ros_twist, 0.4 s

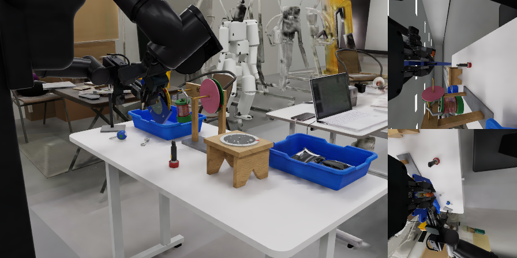R 309 21 237, 20 66 -73, -1 74 67, 14. L 365 89 235, 1 -95 -31, 100 1 0, 12. Camera -436 -1059 540, 64 71 -30, 75 -67 -1

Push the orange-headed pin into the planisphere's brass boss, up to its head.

right_twist: {linear: {x: 0.024, y: 0.000, z: 0.000}, angular: {x: 0.00, y: 0.00, z: 0.00}}
right_gripper: {position: 0.000}
left_twist: {linear: {x: 0.000, y: 0.000, z: 0.000}, angular: {x: 0.00, y: 0.00, z: 0.00}}
left_gripper: {position: 0.000}
